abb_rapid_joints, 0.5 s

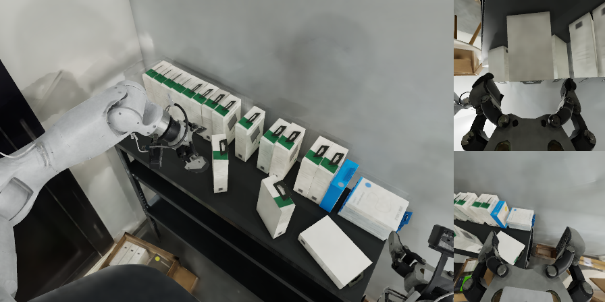R joints -52 -74 88 -121 -71 5 76, 557 -238 248, 95 14 -29, 15 -99 -1, 120. L joints 9 -27 -25 -80 -174 38 54, 556 301 155, 44 -52 -73, 79 61 5, 119. Camera 163 -51 812, 51 36 -78, 58 -82 0
T_ROB_R: MoveAbsJ [-51.5,-74.5,88.2,-120.7,-70.8,4.8,75.9], vmax, fine, tool0;
T_ROB_R: g_MoveTo 120.2;
T_ROB_L: MoveAbsJ [8.5,-27.2,-25.4,-80.2,-174.4,38.0,53.6], vmax, fine, tool0;
T_ROB_L: g_MoveTo 119.3;

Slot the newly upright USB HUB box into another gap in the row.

T_ROB_L: MoveAbsJ [-0.3,-31.4,-24.7,-81.7,-170.7,46.3,68.8], vmax, fine, tool0;
T_ROB_L: g_MoveTo 120.2;
